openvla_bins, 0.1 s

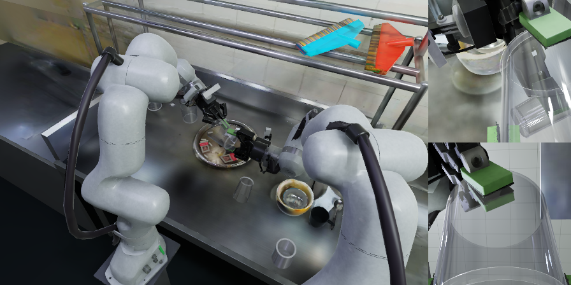R 53 -16 1079, -87 -38 31, -6 70 71, 82. L 48 -70 1124, 64 76 -11, -73 56 -39, 6. Camera 984, 0 -73 -69

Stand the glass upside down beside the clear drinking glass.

128 128 128 128 128 128 123 128 128 128 128 128 128 0
